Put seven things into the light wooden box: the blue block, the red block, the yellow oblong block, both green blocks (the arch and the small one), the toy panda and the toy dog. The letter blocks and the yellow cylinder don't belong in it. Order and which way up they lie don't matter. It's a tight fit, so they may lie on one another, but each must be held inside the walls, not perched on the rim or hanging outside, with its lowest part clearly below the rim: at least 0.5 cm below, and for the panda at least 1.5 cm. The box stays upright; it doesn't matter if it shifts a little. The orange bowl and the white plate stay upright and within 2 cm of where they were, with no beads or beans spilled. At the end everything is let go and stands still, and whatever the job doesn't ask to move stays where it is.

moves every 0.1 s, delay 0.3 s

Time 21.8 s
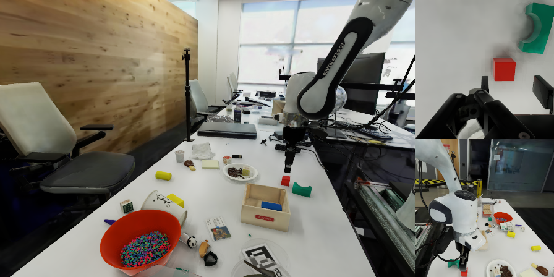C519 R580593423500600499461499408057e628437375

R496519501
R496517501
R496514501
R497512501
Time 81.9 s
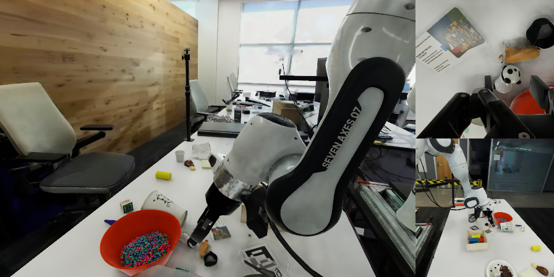C519 R494601350457589513465497406050e591463332

R487512504
R488510504
R489508503
R490508502
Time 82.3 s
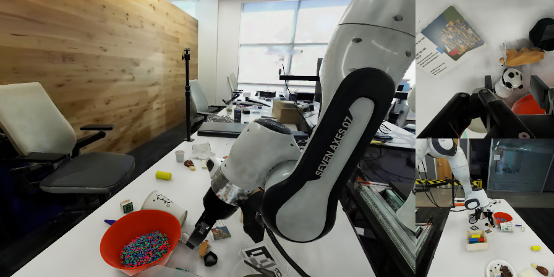C519 R493604351457589513465497407050e589465333

R490508502501501502460
R492508502501501502460
R494506502501501501460
R497503501500501501462
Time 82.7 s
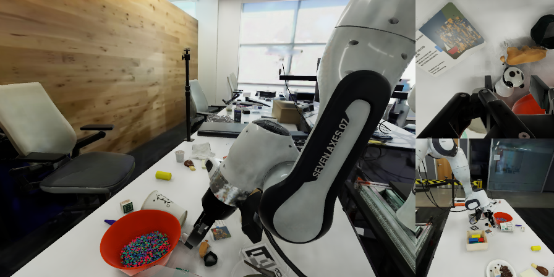C519 R492604351456589513465497407048e588466333

R498500500500501500472
R501500500500501500476
R502500500500501500476
R502500500500501499476
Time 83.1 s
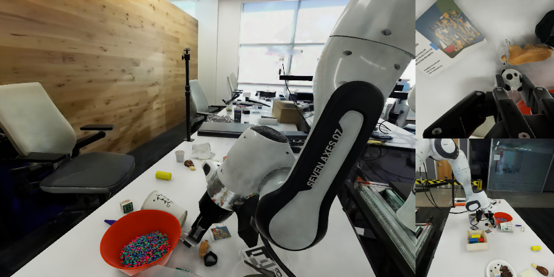C519 R490606351455588514465497406024e586468332

R502500500
R502500500
R502500500
R502500500
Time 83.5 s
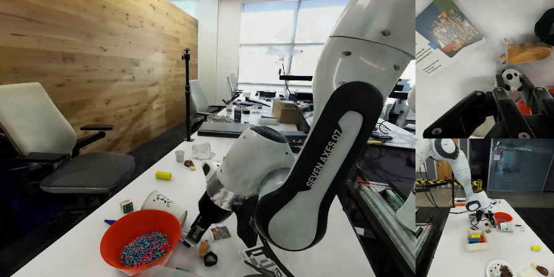C519 R490606351455588514464497407024e586468332

R505496499
R508492498
R511487497
R515483497499501499490
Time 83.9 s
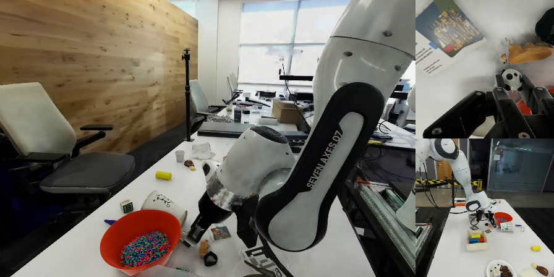C519 R490606352455588515464497407024e587468331

R523475500499505499490
R531468504498508499490
R544460512498513499490
R556455519498516498490
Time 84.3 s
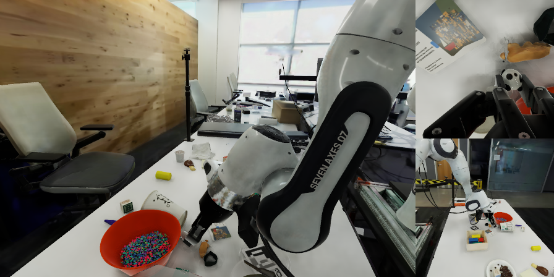C519 R491604352455587517462498407024e590466328

R560460522497516498490
R560467521497515498490
R558476521496514497490
R545485516497510497490
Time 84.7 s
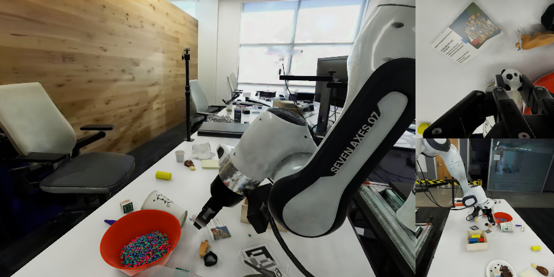C519 R500592358456587525449499414024e599460322

R543490516497510497490
R544492519497511498490
R548493523497512498490
R540496516497509498490
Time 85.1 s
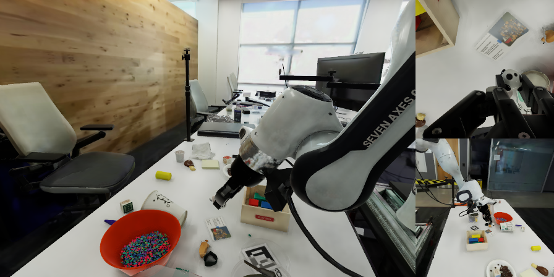C519 R512585364460587530438499421024e610455317

R541499516497509498490
R543501518497510498490
R547502523497512498490
R539503517497509497490
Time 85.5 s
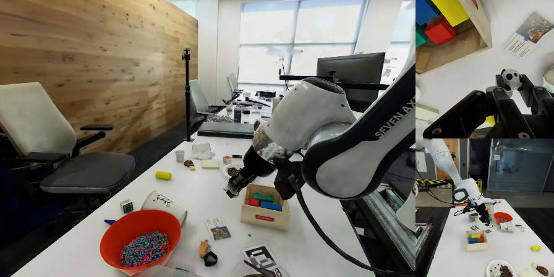C519 R521582372464586535430499429024e616453314

R538505517497509497490
R537506516497509498490e507489512
R537507517497509498490e505489513
R535508515497507498490
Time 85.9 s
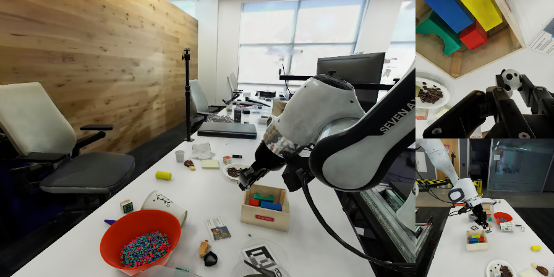C519 R530581379468587538422499437024e619452313

R528507510497505498490
R523508507497504498490
R519508504498503499490
R517509503498502499490
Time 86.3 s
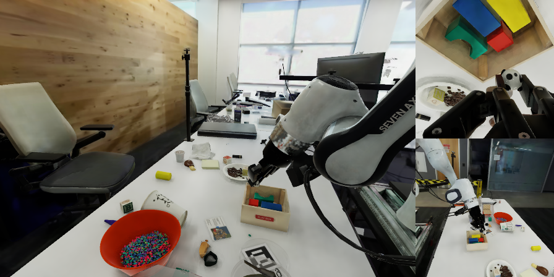C519 R538582385472587541416499446024e620451314

R516510503
R515510503498502499490
R514510504e492495513
R513509504498502500490
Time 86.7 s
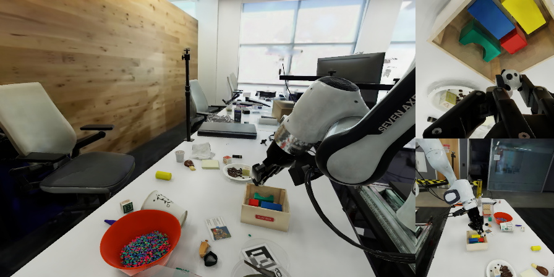C519 R542584387475587541414499449024e620451314

R510508503
R507505502
R505503501
R504502501
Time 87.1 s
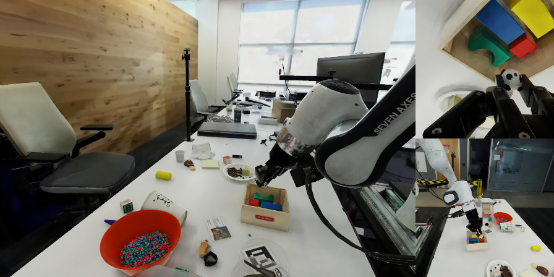C519 R545586388476588541412498453024e619451314

R504502500
R504502500
R504502500
R503502499
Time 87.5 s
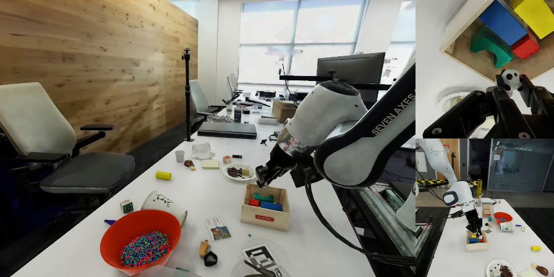C519 R545586388476588541412499453024e618451315

R503501499
R502501499
hold
hold
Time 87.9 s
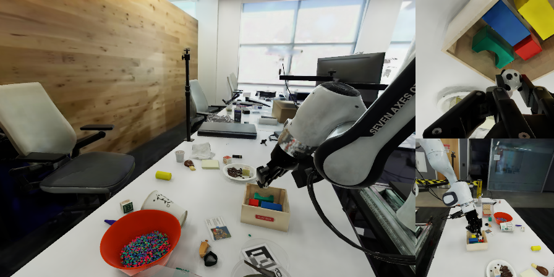C519 R546586388476588541413499451024e618450317

hold
hold
hold
R500507501
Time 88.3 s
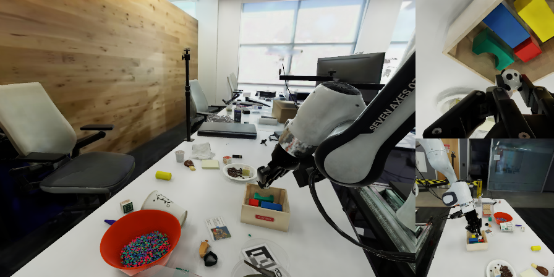C519 R546587388476589540413498451024e617449319

R500513501
R499513501
R498513501
R495512500
R494511499
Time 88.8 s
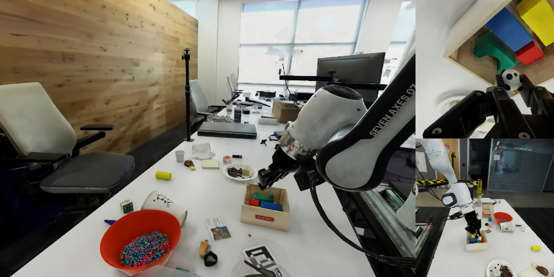C519 R547589388476588541413500450024e615450320

R495511499
R497513498
R499515498
R500517498498501498490
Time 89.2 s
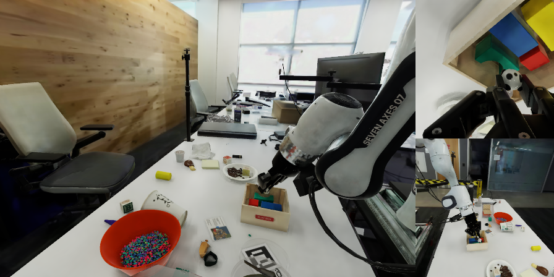C519 R546591389474587542413498450024e610450323

R501519498498501497490
R502518498498501497490
R502515500498502497490
R500510501
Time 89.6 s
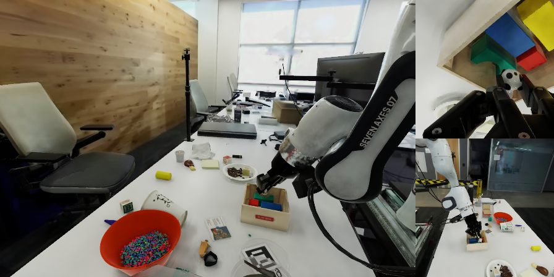C519 R545593388473587542414497450024e608450326

R498508500
R499508500
R499508500
R500508501500501498514
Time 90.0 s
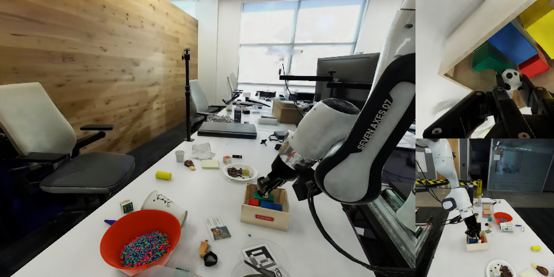C519 R546595388474588541413498450024e606451328

R500507502500501498514
R500505502500500498514
R500503502500500499507
hold
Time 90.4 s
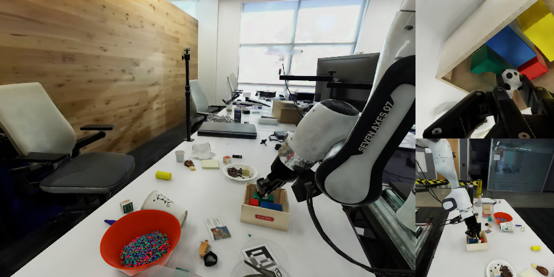C519 R546596388475588540413498451030e606451327

hold
hold
hold
R500499498
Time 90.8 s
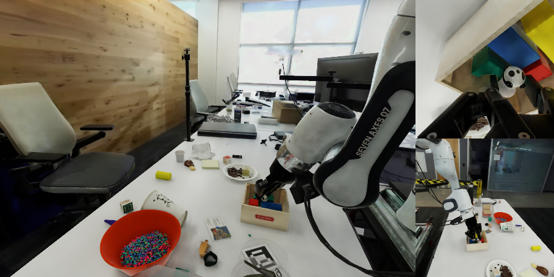C519 R546597389476588541413499451038e605453326

R500499498
R500499498
R500499498
R500499498
R500499498
R500499498
R500499498
R500499498
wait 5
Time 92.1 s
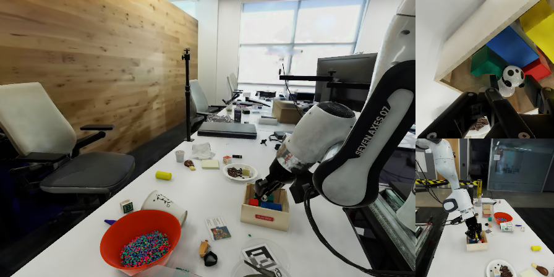C519 R546597388476588540413499451038e605452327

hold
R503495500
R504490500
R504484500
R505480499
R501475494499497499500
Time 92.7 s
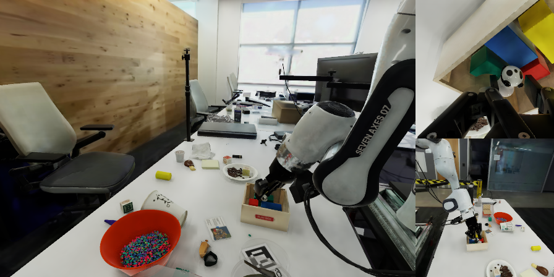C519 R545596388476588540413499451038e607452326

R497472491497493498500
R486474482495489497540
R477478476493487497540
R472483474493486497539
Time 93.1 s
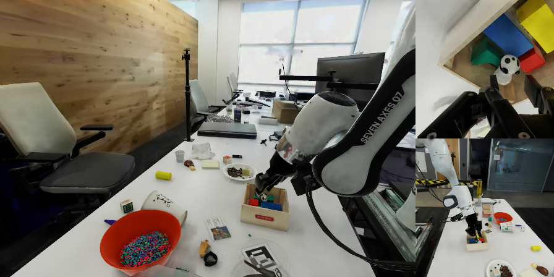C519 R545590387476589539414500449038e613450322

R465486472494485496529
R461488472494484496520
R461489473495484496511
R459491473495484495500
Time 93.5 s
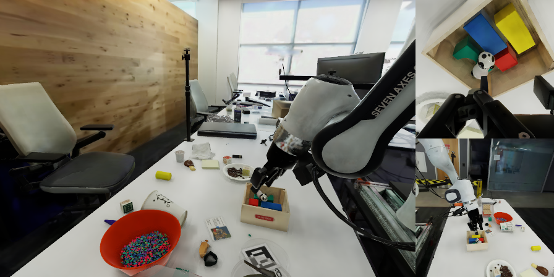C519 R539585379476593528422499438067e620447321

R458492473495484495500
R458493476495485495500
R457495475495485495500
R456496474495484494500
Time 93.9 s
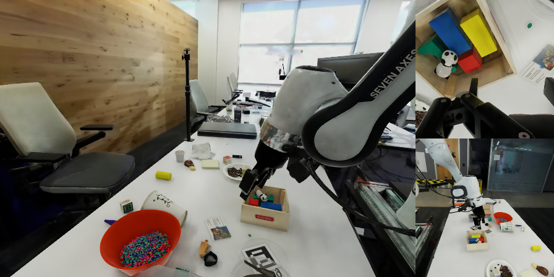C519 R530583369478596518433499426078e620446323

R457498475496485494500
R456500475497484493500
R456503475498484493500
R458507477499485493500
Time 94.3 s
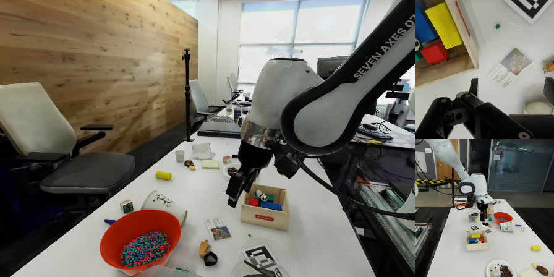C519 R519582360482598508446497416078e616447324

R460516480501485492500
R464523483502486492500
R468527487502487493500e463533490
R472527491503489494500e466531492
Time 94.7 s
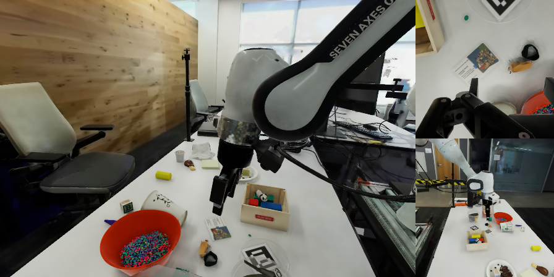C519 R509580350488599499460494409078e610450325

R479523496503492495500
R484523499502494496500
R488523501502495496500
R491523501502495496500
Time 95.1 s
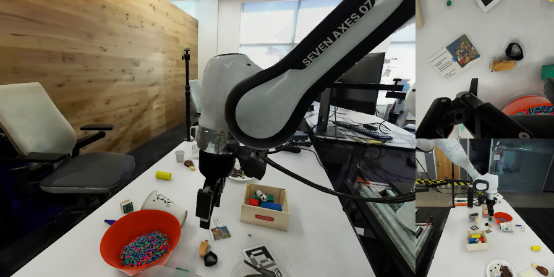C519 R502585345494600498470496405078e603455324

R492523502502496497500
R493522502502496497500
R493522501501496497500
R493522501501496497500
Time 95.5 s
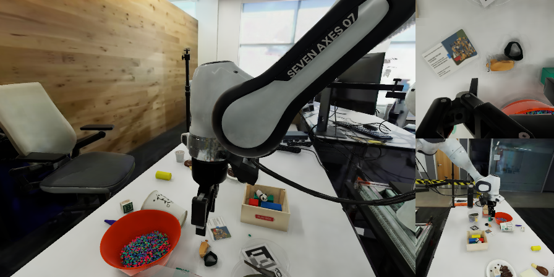C519 R501588345497600498475497403078e600458323

R493520501501497497500
R494518501
R495515501
R495514501
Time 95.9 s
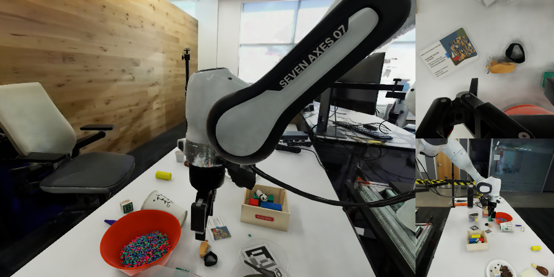C519 R500590345499600498479497402078e598460323

R495513501
R496513502
R496512502
R497508502
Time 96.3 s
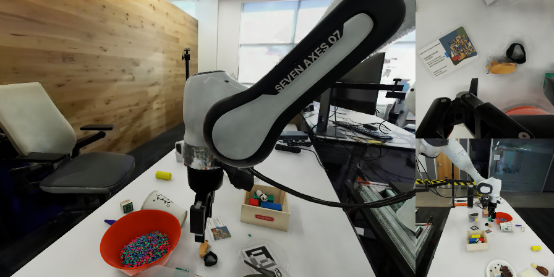C519 R500591344500600498480498402078e596462323

R498504500
hold
R500498498
R500498499
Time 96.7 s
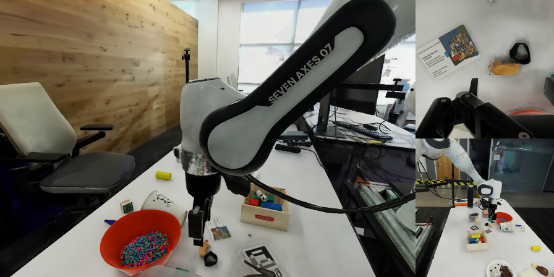C519 R499595345501600499480499402078e595464323

R501498499
R501498499
R502498499
R502498499
R502498499
R502498499
R502498500
R502498500
R502498500
R502499500
R502499500
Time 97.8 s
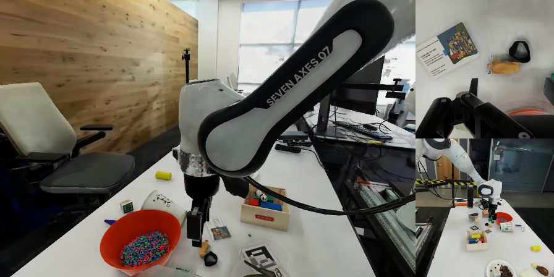C519 R498594345501600499480499402078e594464322

R502500501
hold
hold
hold
hold
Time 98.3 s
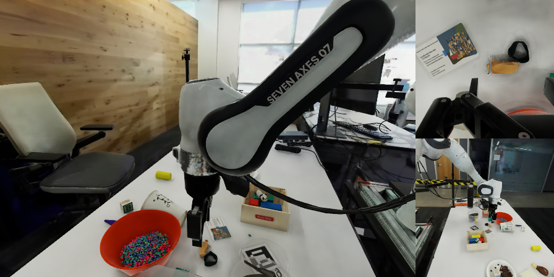C519 R499594345501600498480499402078e595464323

hold
R500507500
R501513499
R501520499
R499524499
R496527501
R494528503502498502500
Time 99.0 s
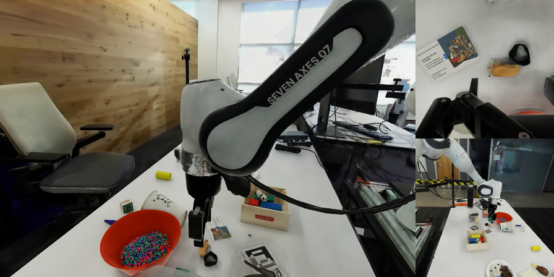C519 R500595345502600498478498402078e594464323

R492526504502497503500
R491524504502497503500
R490521504502497503500
R489519503502497503500
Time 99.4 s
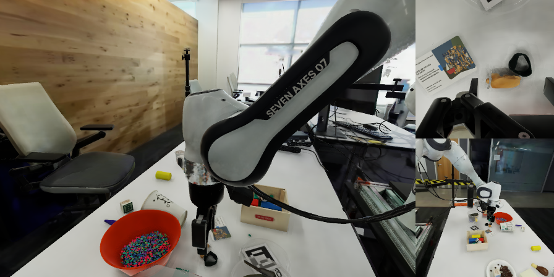C519 R502601344503600497478498403078e593466322

R489517503501497503500
R488515502501497503500
R488513503501497502500
R488511503502498502500
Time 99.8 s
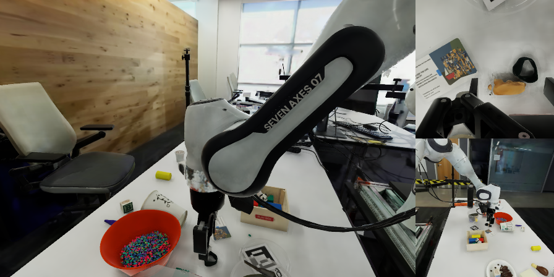C519 R502604344502600497478498402078e592468322

R488510503502498502500
R488510502502498502500
R489510502502498502460
R490509502501498502460
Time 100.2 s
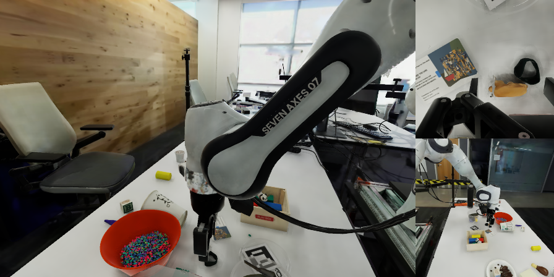C519 R502605344502600497478498402078e591468322

R493508502501498502460
R496504502501499501460
R500506505501499500460
R504507506501499499460
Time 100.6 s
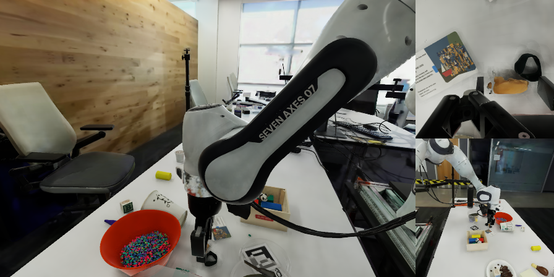C519 R499606344501600497480498402056e590470322

R504506506501500499463
R502501501500500500472
R500500500
R500500500500500500510
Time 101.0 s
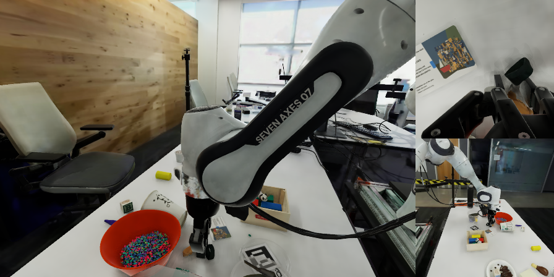C519 R499607345501600498480498402018e590471322

R500499499500500500517
R500499499500500500516
R501499500500500500506
hold
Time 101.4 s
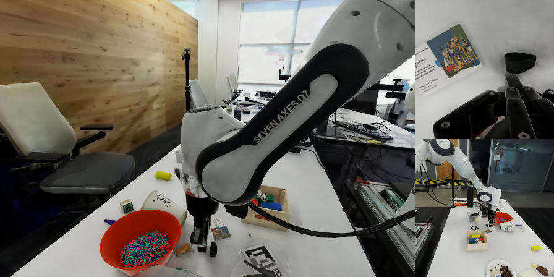C519 R499607346500600498480498402011e589471322

hold
R501494501500500500494
R500489501500500500494
R500483501500499501500
R499478501501497502505
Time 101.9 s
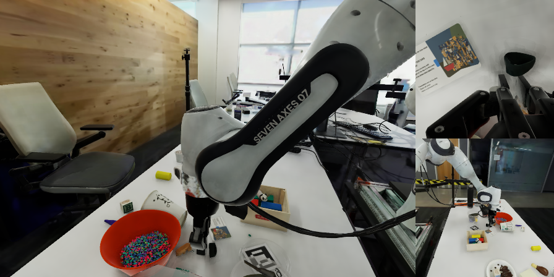C519 R499607346500600498480498402016e589471322

R498474500502491506528
R498472498504485511527
R502473497504481513528
R506474496504479514519
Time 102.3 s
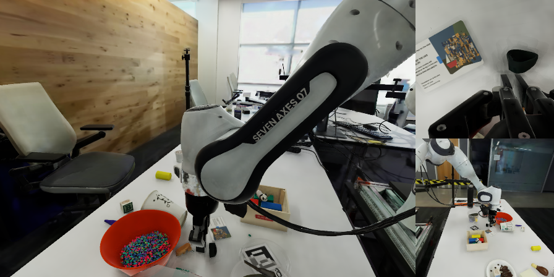C519 R497606347498600499483499401018e590470322

R507475494502478515510
R507475494500478516500
R506474494498478516500
R505473496497478516500
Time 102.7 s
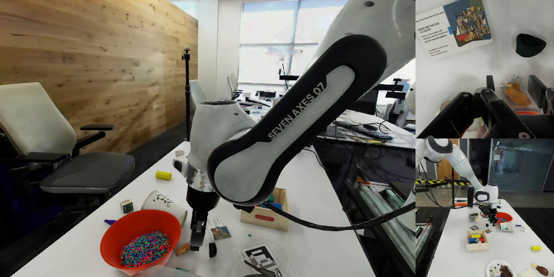C519 R494602348483598504503505400047e592466323

R503471497496478516500
R501469498496478516500
R501471498496484512500e506477552
R500474498498490507500e508482535
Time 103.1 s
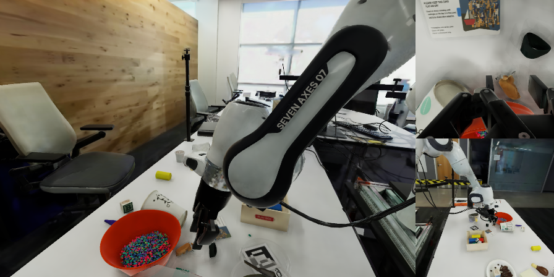C519 R494600347467594499524507403047e593461331

R500479497499494504500
R502483494500497503500
R503486492500497502500
R503487493
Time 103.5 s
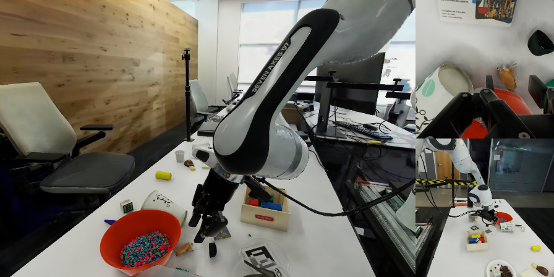C519 R494596349459591491535507406047e592458343

R503487496
R502490500
R502494501
R501498501
